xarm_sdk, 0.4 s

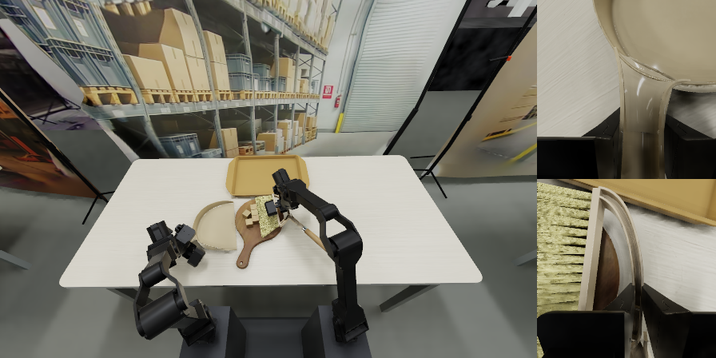R 437 -64 65, 37 0 -93, 27 -96 11, 4. L 287 350 33, 57 4 -82, -42 -84 -34, 19. Camera -99 7 836, 68 1 -74, 0 -100 -2
right.set_servo_cartesian([437.2, -63.7, 64.7, 173.2, -20.8, 17.9])
right.set_gripper_position(35)
left.set_servo_cartesian([287.4, 350.0, 32.7, -157.7, -27.7, -37.5])
left.set_gripper_position(186)

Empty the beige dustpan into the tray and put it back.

right.set_servo_cartesian([431.4, -38.6, 64.9, 173.8, -20.6, 17.7])
right.set_gripper_position(0)
left.set_servo_cartesian([287.3, 350.1, 32.6, -157.7, -27.8, -37.5])
left.set_gripper_position(0)
